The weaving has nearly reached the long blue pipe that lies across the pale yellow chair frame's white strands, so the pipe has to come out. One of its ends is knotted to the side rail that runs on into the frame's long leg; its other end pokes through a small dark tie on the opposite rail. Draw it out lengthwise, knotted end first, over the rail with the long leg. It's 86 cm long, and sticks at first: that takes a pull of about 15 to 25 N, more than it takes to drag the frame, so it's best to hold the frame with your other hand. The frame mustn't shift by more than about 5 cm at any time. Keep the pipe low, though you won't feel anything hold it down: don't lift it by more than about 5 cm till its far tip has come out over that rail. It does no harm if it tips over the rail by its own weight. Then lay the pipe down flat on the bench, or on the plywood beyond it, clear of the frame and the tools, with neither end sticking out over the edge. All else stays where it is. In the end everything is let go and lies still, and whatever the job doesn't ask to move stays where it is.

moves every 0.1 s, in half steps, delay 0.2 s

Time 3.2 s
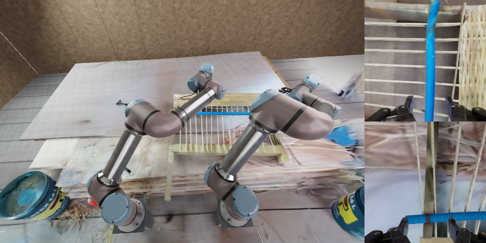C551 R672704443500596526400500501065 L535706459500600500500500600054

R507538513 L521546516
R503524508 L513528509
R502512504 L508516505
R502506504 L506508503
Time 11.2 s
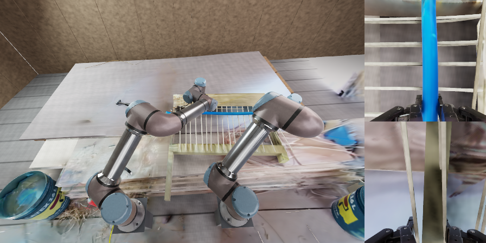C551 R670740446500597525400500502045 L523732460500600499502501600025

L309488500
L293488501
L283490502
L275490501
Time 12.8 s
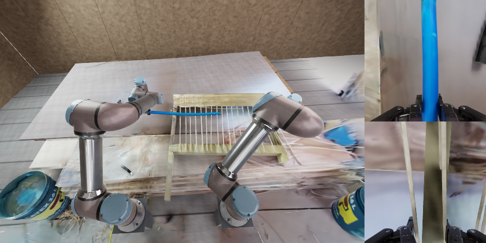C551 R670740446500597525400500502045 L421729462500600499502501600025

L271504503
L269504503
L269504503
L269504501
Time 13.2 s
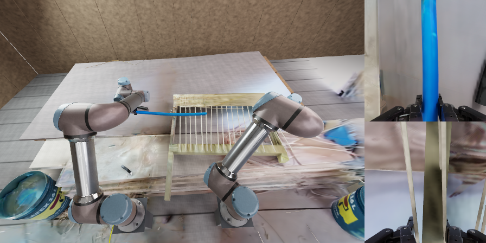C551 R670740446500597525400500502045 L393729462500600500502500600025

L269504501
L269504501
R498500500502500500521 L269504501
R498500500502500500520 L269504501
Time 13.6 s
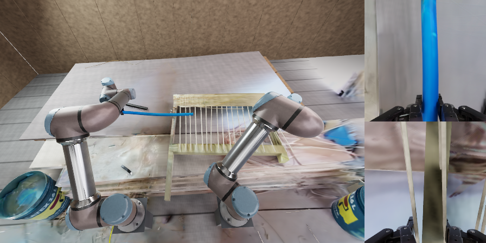C551 R670740446500597525400500502045 L369729463500600500502500600025

R498500500502500500521 L271504501
R498498500500500500520 L271504501
R500496500500500500514 L279510502
R502492500 L287514500
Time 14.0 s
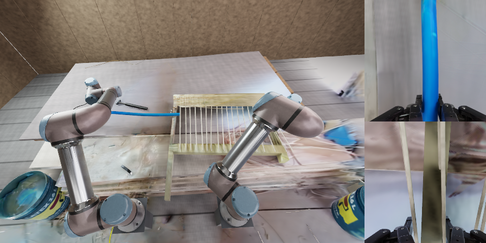C551 R670740446500597526400500501058 L337729463500600500502500600025

R502478500 L313536501
R502464500 L335556499
R504434500 L378580497
R504410500 L414596496500502502490
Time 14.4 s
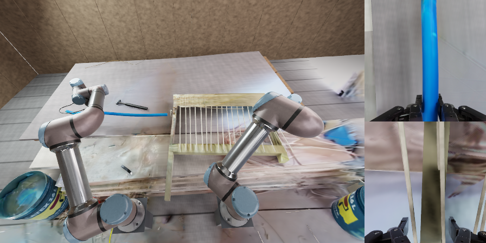C551 R669741446500597525400500501065 L314730464500600500502500600025

R502382500 L446598497
R502360500 L466596499
R502356500 L480584500
R502356500 L488572501
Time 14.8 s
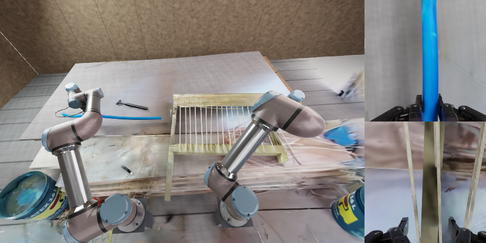C551 R670731446500597525400500501065 L300740463499600500502500600025

R502380500 L494556499
R502402500 L496544500
R502432500 L498530500
R502456500 L500522498
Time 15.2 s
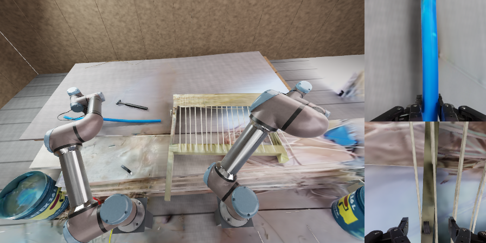C551 R670715446500597525400500501065 L298749463499600500502500600025

R502474500 L500516498
R502484500 L500512498
R502490500 L502510498
R502494500 L502508498
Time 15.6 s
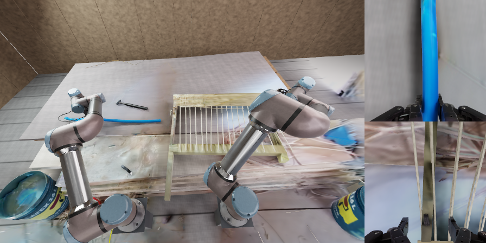C551 R670709446500597525400500501065 L297751463499600500502500600025

R502496500 L502506498
L502506500
L500504500
hold
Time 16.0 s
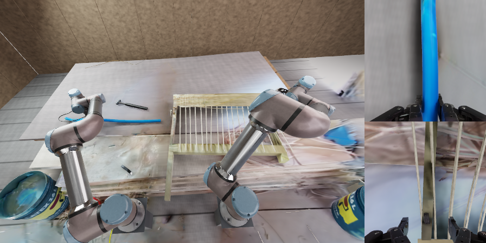C551 R670708446500597526400500501065 L298751463499600500502500600025

hold
L500496502
L500496502
L500496502
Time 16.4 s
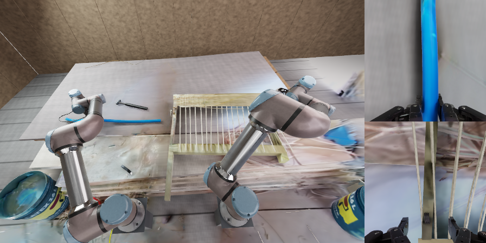C551 R670708446500597526400500501065 L298752463499600499502501600025

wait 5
L500502500
L500504500
L500506500
L500508500
L500510500
L500510500
L500510498
L500512498
L500512498
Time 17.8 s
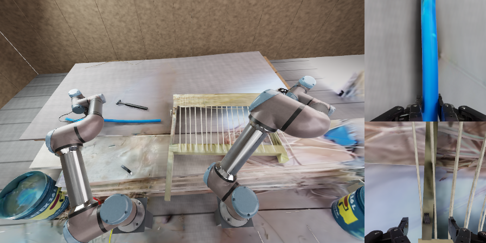C551 R670708446500597526400500501065 L297752463499600500502500600025

L502514498
L502514498
L500512498
L500512498
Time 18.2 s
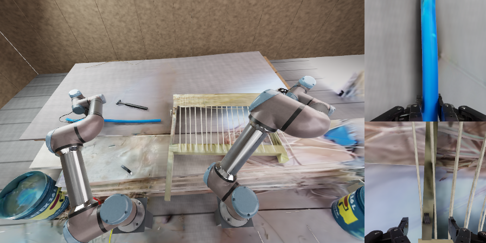C551 R670708446500597526400500501065 L297753463499600500502500600025

L500512498
L500514498
L500500500
hold
L500498498
L500496498
hold
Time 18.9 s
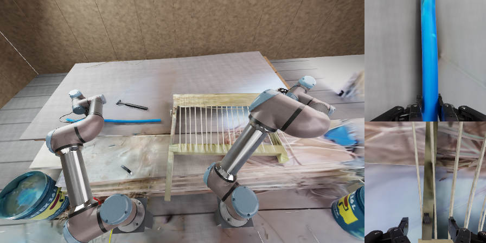C551 R670708446500597526400500501065 L297754464499600500502500600025

hold
hold
hold
L500498500502500500531
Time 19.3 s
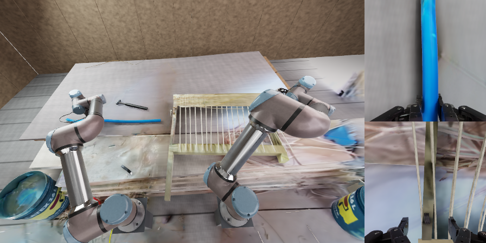C551 R670708446500597526400500501065 L297754463499600499502501600025

L500498500502500500531
L500498500502500500531
L500498500500500500531
L500498500500500500523
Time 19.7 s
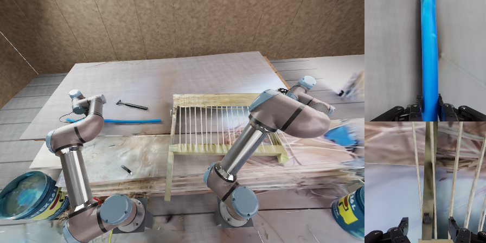C551 R670708446500597526400500501065 L298754463499600500502500600029

L500496500500500500507
L500482500
L500468500
L500440498
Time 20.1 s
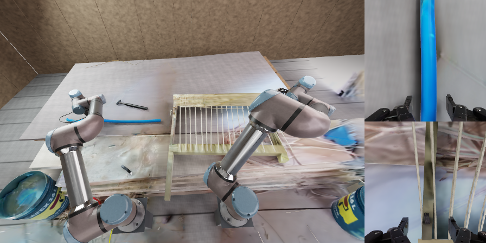C551 R670708446500597526400500501065 L298753464499600500503500600056

L500418498
L500388500
L498366500
L498360500
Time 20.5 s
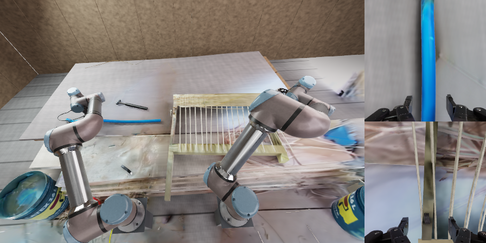C551 R670708446500597526400500501065 L298747463499600500503500600056

L500360500
L500384500
L500406500
L500438500
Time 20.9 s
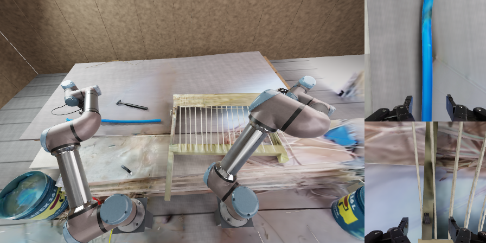C551 R670708446500597526400500501065 L298731463499600500503500600056

L500462500
L500478500
L500488500
L500494502
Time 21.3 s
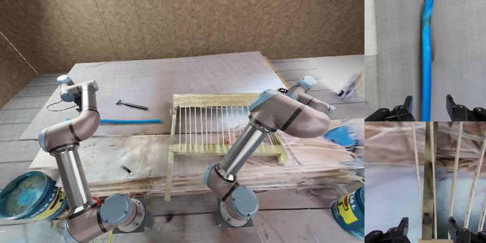C551 R670708446500597526400500501065 L298723463499600500503500600056

hold
hold
hold
L500506500
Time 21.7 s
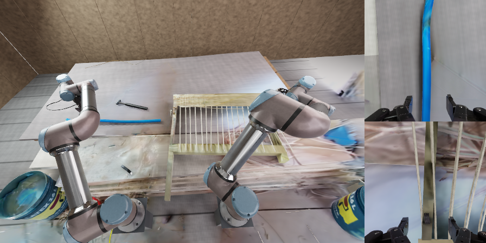C551 R670708446500597526400500501065 L298721463499600500503500600056

L500506498
L500508498
L500506498
L500504498
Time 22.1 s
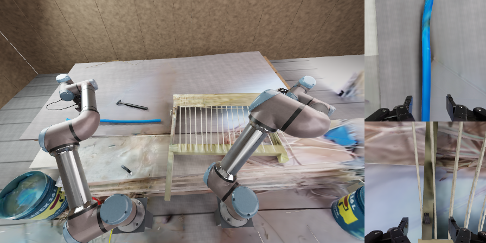C551 R670708446500597526400500501065 L297721464499600500503500600056

hold
hold
hold
hold
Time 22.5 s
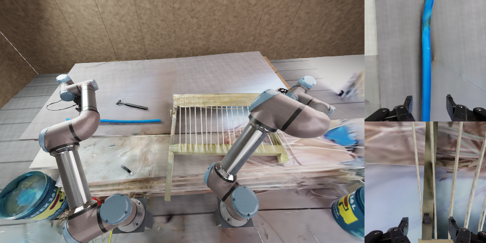C551 R670708446500597526400500501065 L298721463499600500503500600056

hold
hold
hold
hold
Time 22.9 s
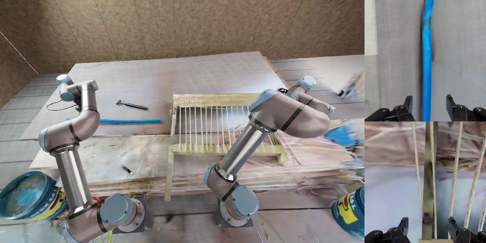C551 R670708446500597526400500501065 L298722463499600500503500600056

hold
hold
hold
hold
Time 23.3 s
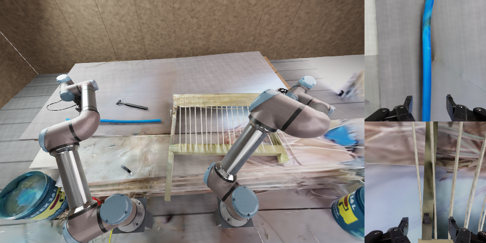C551 R670708446500597526400500501065 L298722463499600500503500600056

hold
hold
hold
hold
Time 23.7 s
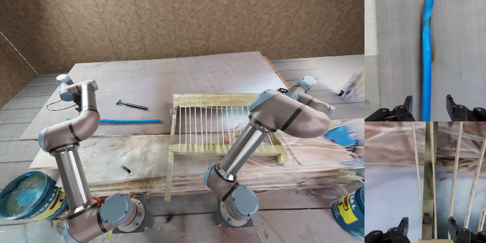C551 R670708446500597526400500501065 L298721463499600500502500600056

done
